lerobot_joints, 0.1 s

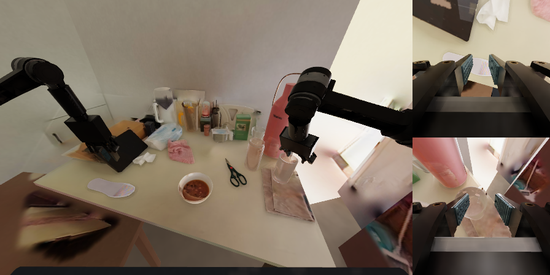R joints 22 52 -97 68 111 98, 532 -377 178, 42 -49 -76, -76 -65 0, 48. L joints -25 36 -77 85 -104 156, 546 420 168, 18 0 -98, 3 -100 0, 30. Torso joints 54. Base. Camera 103 0 547, 85 1 -53, 0 -100 -1
{"right_j1.pos": 22.2, "right_j2.pos": 51.8, "right_j3.pos": -96.5, "right_j4.pos": 68.3, "right_j5.pos": 111.2, "right_j6.pos": 97.6, "right_grip.pos": 57, "left_j1.pos": -25.2, "left_j2.pos": 35.6, "left_j3.pos": -76.5, "left_j4.pos": 84.5, "left_j5.pos": -103.8, "left_j6.pos": 155.6, "left_grip.pos": 35, "t1.pos": 54.0, "forward.pos": 0.0, "left.pos": 0.0, "turn_left.pos": 0.0}

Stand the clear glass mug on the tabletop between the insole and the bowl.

{"right_j1.pos": 19.6, "right_j2.pos": 48.5, "right_j3.pos": -99.8, "right_j4.pos": 66.4, "right_j5.pos": 109.7, "right_j6.pos": 97.7, "right_grip.pos": 45, "left_j1.pos": -25.2, "left_j2.pos": 35.6, "left_j3.pos": -76.5, "left_j4.pos": 84.5, "left_j5.pos": -103.8, "left_j6.pos": 155.6, "left_grip.pos": 37, "t1.pos": 54.0, "forward.pos": 0.0, "left.pos": 0.0, "turn_left.pos": 0.0}
